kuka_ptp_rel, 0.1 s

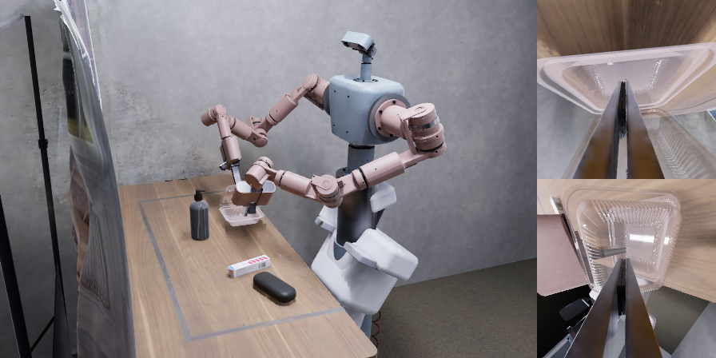R joints -54 63 80 -93 73 113 33, 420 -236 141, -6 57 -82, -4 -82 -57, 0. L joints 25 105 142 47 -64 -71 48, 417 -155 49, 5 -59 -80, 99 -6 10, 0. Camera 995 1671 889, -33 -88 -34, -94 35 0

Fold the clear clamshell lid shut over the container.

R: PTP_REL {A1 -0.30, A2 0.07, A3 -0.04, A4 -0.22, A5 -0.11, A6 -0.18, A7 0.01}
L: PTP_REL {A1 -0.50, A2 -0.57, A3 1.04, A4 0.79, A5 -1.10, A6 0.03, A7 -0.88}
